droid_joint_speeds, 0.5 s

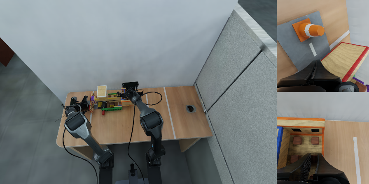R joints 23 104 -73 -20 39 34, 419 -16 106, 50 0 -86, 5 -100 3, 13. L joints 37 111 -61 -60 40 15, 386 318 36, 61 -23 -76, 72 -25 65, 0. Camera -173 -37 1026, 56 -3 -83, -4 -100 0

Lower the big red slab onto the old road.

[0.00, 0.01, -0.03, 0.03, 0.03, -0.04, 1.00, -0.01, -0.01, 0.01, 0.01, -0.01, -0.03, 1.00]
